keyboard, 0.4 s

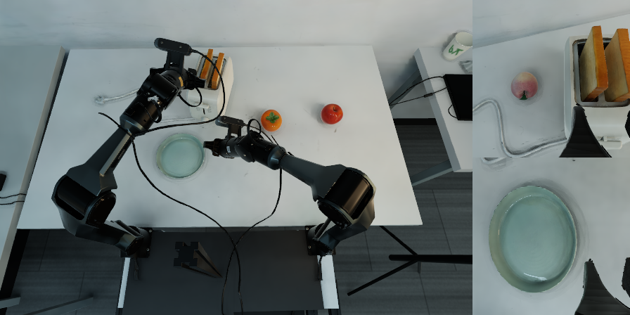R -68 760 327, -44 84 31, 89 46 2, 24. L -154 573 487, 5 66 75, 98 13 -18, 35. Camera 875, -1 93 36, 100 1 0

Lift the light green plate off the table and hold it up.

R> a20 f18 s6 k2 l1 x3 L> d22 f12 w16 e1 j2 x3
